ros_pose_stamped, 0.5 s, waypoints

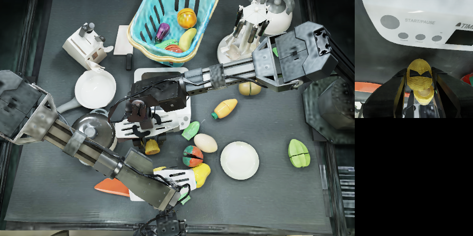R -111 45 26, -27 -6 -96, 19 -98 1, 30. L -189 20 25, 28 7 -96, 19 -98 -2, 30. Camera -296 -23 818, 32 0 -95, 1 -100 0
right_pose: {position: {x: -0.1107, y: 0.0448, z: 0.0264}, orientation: {x: 0.986, y: 0.093, z: -0.138, w: 0.017}}
right_gripper: {position: 0.0303}
left_pose: {position: {x: -0.1886, y: 0.0200, z: 0.0252}, orientation: {x: -0.985, y: -0.096, z: -0.143, w: 0.023}}
left_gripper: {position: 0.0298}

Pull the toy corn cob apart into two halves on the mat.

right_pose: {position: {x: -0.1054, y: 0.0491, z: 0.0238}, orientation: {x: 0.986, y: 0.089, z: -0.139, w: 0.013}}
right_gripper: {position: 0.0079}
left_pose: {position: {x: -0.1956, y: 0.0199, z: 0.0238}, orientation: {x: -0.986, y: -0.091, z: -0.138, w: 0.018}}
left_gripper: {position: 0.0085}
